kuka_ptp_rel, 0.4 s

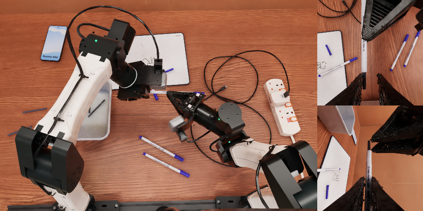R joints 25 90 20 66 -30 -89, 314 -19 175, 59 80 -6, 7 1 100, 8. L joints -20 105 95 -74 27 75, 319 52 189, -5 -46 -89, -99 11 0, 18. Camera 7 24 905, 35 -1 -93, -3 -100 0

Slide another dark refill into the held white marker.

R: PTP_REL {A1 -0.07, A2 0.22, A3 0.10, A4 0.14, A5 -0.19, A6 0.00}
R: GRIP(0.6)
L: PTP_REL {A1 0.05, A2 0.00, A3 0.05, A4 -0.17, A5 -0.09, A6 0.10}
L: GRIP(19.3)
